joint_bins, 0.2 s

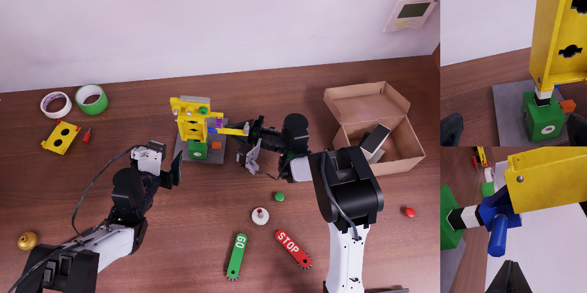R joints 6 125 58 64 -60 -81, 460 -48 141, 39 92 -3, 20 -6 98, 2. L joints -15 92 29 50 9 3, 406 116 155, 89 -40 -22, -41 -91 0, 76. Camera -1 1 919, 47 -3 -88, -9 -100 -2

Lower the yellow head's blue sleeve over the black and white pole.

128 128 128 127 127 129 5 128 128 128 128 128 128 209
